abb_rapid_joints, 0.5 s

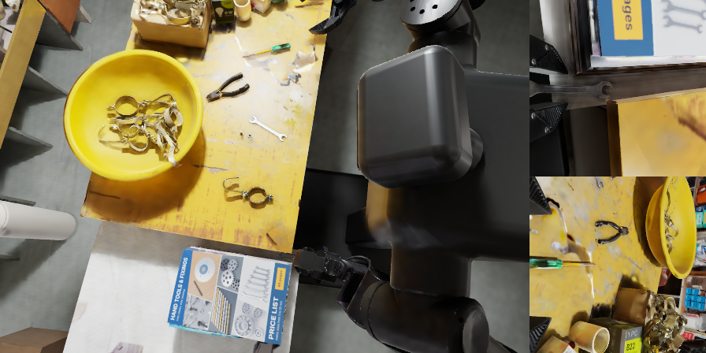R joints -54 -105 133 -93 -69 -54 17, 227 -507 129, 76 33 -57, 40 -92 0, 103. L joints 50 21 -17 -120 19 30 23, 114 176 -101, 44 -4 -90, -11 -99 -1, 33. Camera 230 165 1047, 3 -20 -98, -99 -15 0
T_ROB_R: MoveAbsJ [-54.2,-105.2,132.9,-93.3,-68.6,-53.7,16.7], vmax, fine, tool0;
T_ROB_R: g_MoveTo 103.0;
T_ROB_L: MoveAbsJ [50.4,21.2,-16.6,-119.9,19.1,30.3,22.6], vmax, fine, tool0;
T_ROB_L: g_MoveTo 32.7;

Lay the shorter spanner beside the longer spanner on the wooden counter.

T_ROB_R: g_MoveTo 102.9;
T_ROB_L: MoveAbsJ [50.7,21.2,-16.4,-120.3,19.2,30.3,22.5], vmax, fine, tool0;
T_ROB_L: g_MoveTo 0.0;
